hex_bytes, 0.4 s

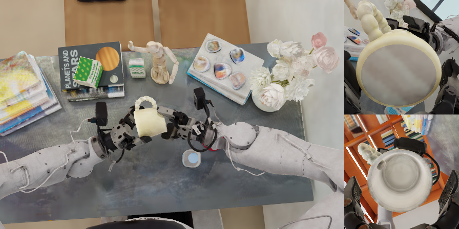R -32 948 126, -92 23 30, 9 91 -41, 115. L -67 943 117, 87 -25 43, 20 -61 -76, 110. Camera 1183, 1 99 15, 100 -1 0

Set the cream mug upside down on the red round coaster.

8CD6FE65565172D8200957BF7EC81B81F7C481E6E4
